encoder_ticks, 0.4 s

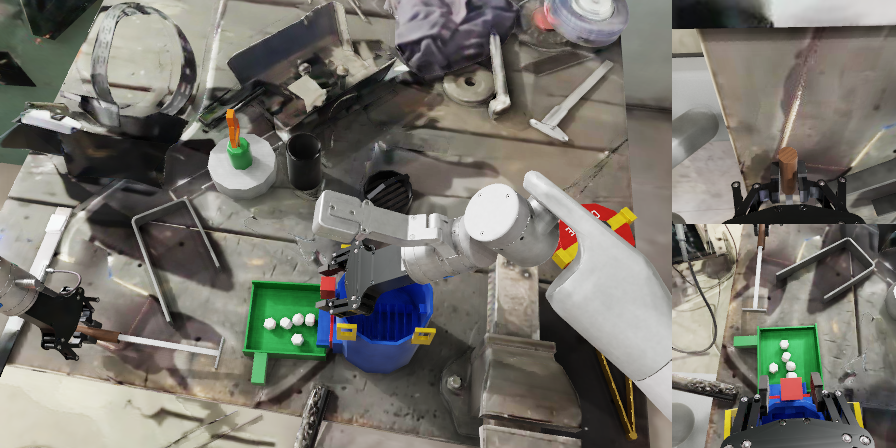R joints 86 18 -79 -76 49 40 54, 445 139 175, -8 71 -70, 99 11 0, 40. L joints -124 72 146 -71 148 14 74, 374 480 42, 0 -30 -96, 100 1 0, 16. Camera 169 87 879, 46 7 -89, 16 -99 0
3022,2254,1151,1188,2601,2501,2666,40,641,2864,3713,1236,3733,2207,2891,16

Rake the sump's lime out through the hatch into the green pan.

3022,2255,1151,1188,2601,2501,2665,40,686,2871,3685,1255,3731,2229,2883,0
